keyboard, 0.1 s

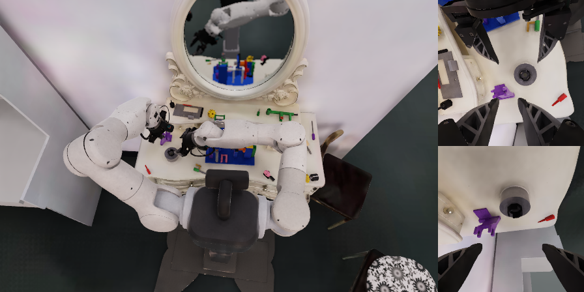R -189 1085 588, -65 73 21, -29 1 -96, 82. L -245 1011 601, 11 98 19, -33 21 -92, 26. Camera 1242, 1 88 47, 100 -1 0

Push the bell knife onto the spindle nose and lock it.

R> a2 f1 w1 e1
